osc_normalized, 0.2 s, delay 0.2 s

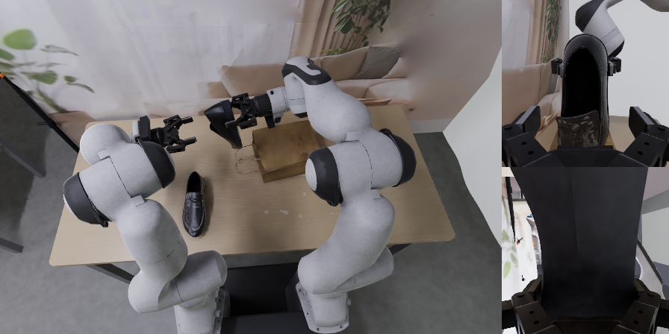R 523 75 365, -16 98 -14, -99 -15 5, 71. L 507 199 324, 15 -98 12, -99 -15 1, 85. Camera -147 36 1157, 50 -3 -86, -8 -100 -1

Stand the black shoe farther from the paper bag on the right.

[0.000, 0.000, 0.000, 0.000, 0.000, 0.000, 0.27, 0.001, 0.003, -0.007, 0.000, 0.000, 0.000, -1.00]
